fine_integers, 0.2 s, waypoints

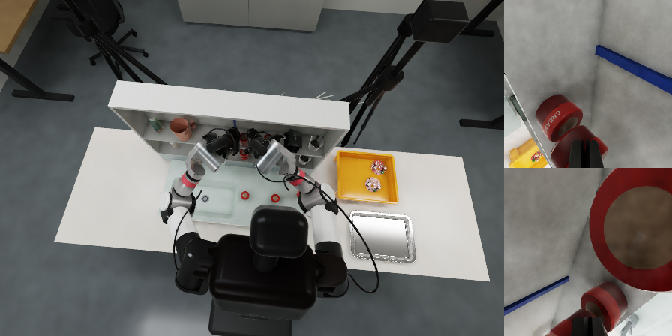R 525 79 396, 60 31 -74, -67 -30 -68, 0. L 522 148 401, 68 -18 -71, 72 4 69, 0. Camera 66 49 1331, 32 2 -95, 8 -100 1
52453,7884,39604,-20681,13239,-4821,0,52180,14806,40127,17358,16864,5202,0

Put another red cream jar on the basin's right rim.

47471,7461,39604,-20663,13041,-4742,0,47282,13387,40127,17538,16607,5070,0
